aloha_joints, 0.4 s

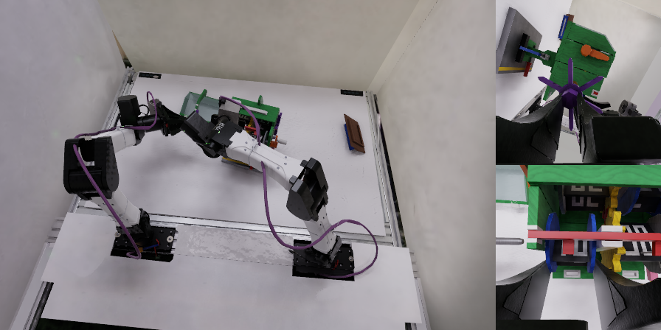R joints 60 118 114 -62 51 60, 321 44 196, 80 -15 -58, -18 -98 1, 52. L joints 10 97 51 13 65 -75, 381 207 176, 52 -82 -23, 35 -5 94, 18. Camera -161 -50 922, 47 3 -88, 10 -99 2
[0.172, 1.693, 0.885, 0.231, 1.133, -1.317, 0.20, 1.054, 2.065, 1.994, -1.079, 0.883, 1.046, 0.59]

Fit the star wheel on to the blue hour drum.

[0.141, 1.676, 0.858, 0.275, 1.106, -1.355, 0.00, 1.045, 2.070, 2.004, -1.089, 0.866, 1.040, 0.12]
